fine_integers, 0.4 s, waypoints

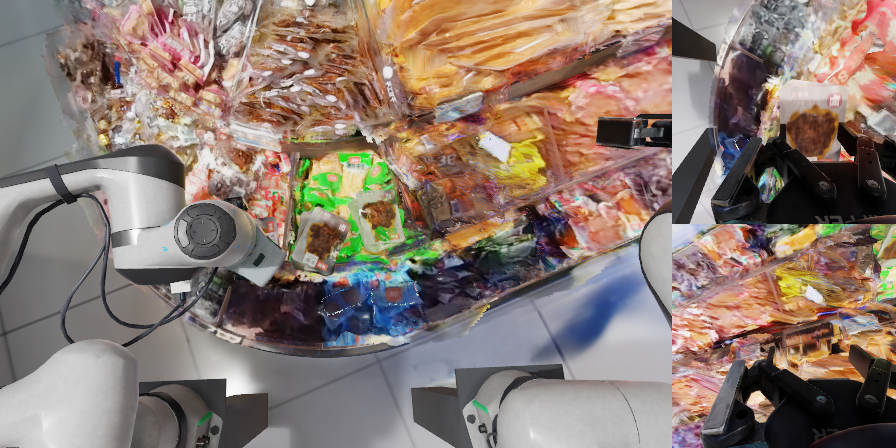R 349 -370 1295, 50 0 -87, 1 100 1, 88. L 321 164 943, 22 2 -97, 97 9 22, 65. Camera 78 9 1852, 28 -1 -96, -4 -100 0
34902,-36985,129535,152,26160,72,8800,32101,16428,94283,20020,22072,2509,6511

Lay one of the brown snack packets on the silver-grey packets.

34903,-36985,129538,153,26160,71,8800,31273,16383,96994,20060,22167,2393,6471
